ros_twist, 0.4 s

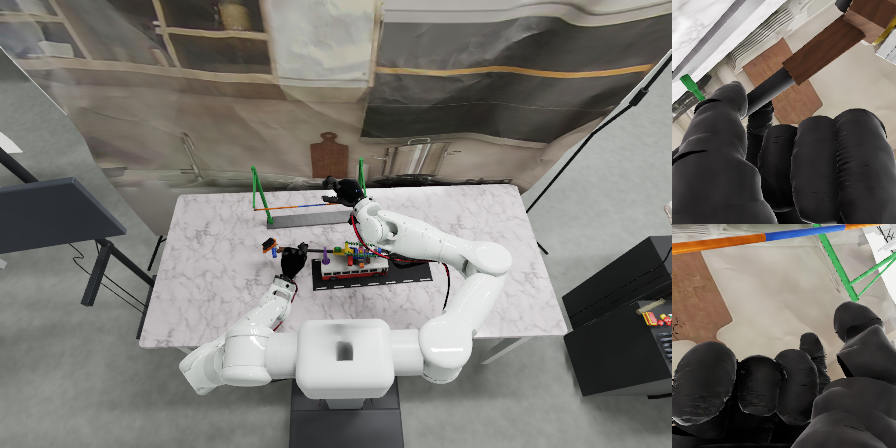R 543 51 401, 9 93 -35, -99 6 -8, 26, tips 2 -144 198, -7 -165 187, -12 -132 120, 20 -127 119, 24 -145 107. L 472 152 128, 67 -38 -64, 68 -2 73, 9, tips -5 149 203, -2 159 188, -15 134 118, 3 130 110, 11 131 104. Camera -185 2 1382, 52 1 -85, -2 -100 -2

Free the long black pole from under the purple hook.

right_twist: {linear: {x: 0.000, y: 0.000, z: 0.000}, angular: {x: 0.00, y: 0.00, z: 0.00}}
right_gripper: {position: 0.028}
right_thumb: {thumb_x: 0.000, thumb_y: 0.000, thumb_z: 0.000}
right_index: {index_x: 0.000, index_y: 0.000, index_z: 0.000}
right_middle: {middle_x: 0.000, middle_y: 0.000, middle_z: 0.000}
right_ring: {ring_x: 0.000, ring_y: 0.000, ring_z: 0.000}
right_little: {little_x: 0.000, little_y: 0.000, little_z: 0.000}
left_twist: {linear: {x: 0.081, y: -0.015, z: -0.015}, angular: {x: -0.06, y: 0.02, z: -0.37}}
left_gripper: {position: 0.000}
left_thumb: {thumb_x: 0.000, thumb_y: 0.000, thumb_z: 0.000}
left_index: {index_x: 0.000, index_y: 0.000, index_z: 0.000}
left_middle: {middle_x: 0.000, middle_y: 0.000, middle_z: 0.000}
left_ring: {ring_x: 0.000, ring_y: 0.000, ring_z: 0.000}
left_little: {little_x: 0.000, little_y: 0.000, little_z: 0.000}
